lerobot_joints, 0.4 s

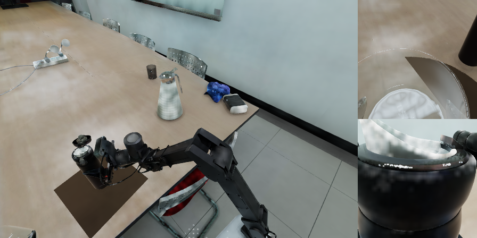R joints 26 127 80 43 -37 -2, 495 51 168, 45 89 -5, 89 -45 -2, 66. L joints 5 70 41 0 23 12, 377 268 177, 84 -32 -44, -35 -94 1, 74. Camera 43 -5 696, 57 -45 -69, -62 -78 0
{"right_j1.pos": 25.7, "right_j2.pos": 126.5, "right_j3.pos": 80.5, "right_j4.pos": 43.0, "right_j5.pos": -37.5, "right_j6.pos": -2.4, "right_grip.pos": 75, "left_j1.pos": 5.3, "left_j2.pos": 69.9, "left_j3.pos": 41.4, "left_j4.pos": 0.5, "left_j5.pos": 22.9, "left_j6.pos": 11.8, "left_grip.pos": 85}

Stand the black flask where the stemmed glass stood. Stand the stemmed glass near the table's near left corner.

{"right_j1.pos": 26.0, "right_j2.pos": 145.2, "right_j3.pos": 113.1, "right_j4.pos": 24.6, "right_j5.pos": -66.6, "right_j6.pos": -7.6, "right_grip.pos": 29, "left_j1.pos": 5.5, "left_j2.pos": 71.3, "left_j3.pos": 39.6, "left_j4.pos": 2.9, "left_j5.pos": 24.4, "left_j6.pos": 12.3, "left_grip.pos": 100}
